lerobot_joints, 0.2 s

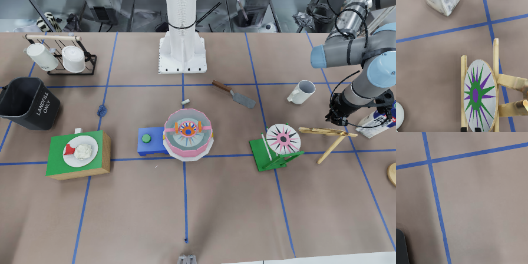R joints 93 -94 94 -101 132 1, 429 -867 207, -11 -3 -99, -18 -98 4, 87. L joints -64 -102 -104 -77 -122 -109, 523 568 185, -7 20 -98, 98 -16 -10, 12. Camera 852 -1 823, -41 6 -91, 6 100 4
{"right_j1.pos": 92.9, "right_j2.pos": -93.8, "right_j3.pos": 94.2, "right_j4.pos": -100.9, "right_j5.pos": 132.2, "right_j6.pos": 1.0, "right_grip.pos": 99, "left_j1.pos": -64.4, "left_j2.pos": -102.2, "left_j3.pos": -104.3, "left_j4.pos": -76.8, "left_j5.pos": -122.4, "left_j6.pos": -108.8, "left_grip.pos": 14}

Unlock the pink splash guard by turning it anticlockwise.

{"right_j1.pos": 92.9, "right_j2.pos": -93.8, "right_j3.pos": 94.2, "right_j4.pos": -100.9, "right_j5.pos": 132.2, "right_j6.pos": 1.0, "right_grip.pos": 99, "left_j1.pos": -65.6, "left_j2.pos": -103.2, "left_j3.pos": -105.8, "left_j4.pos": -73.7, "left_j5.pos": -122.8, "left_j6.pos": -107.5, "left_grip.pos": 14}
